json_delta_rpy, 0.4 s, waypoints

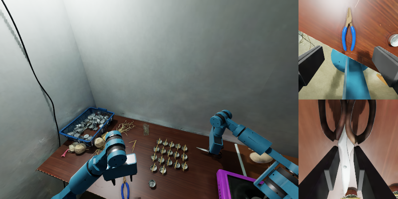R 555 -387 46, -1 0 -100, -94 34 1, 19. L 351 127 117, -1 1 -100, 23 -97 -1, 72. Base. Camera 53 0 776, 83 0 -56, 1 -100 0

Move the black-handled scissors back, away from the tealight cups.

{"right": {"position": {"x": 0.4, "y": -0.8, "z": -19.2}, "grip": 0.22}, "left": {"position": {"x": 0.0, "y": 0.0, "z": -0.2}, "rotation": {"roll": 0.0, "pitch": 0.1, "yaw": 0.0}}, "base": {"forward": -0.1, "left": 0.0, "turn_left": 0.0}}
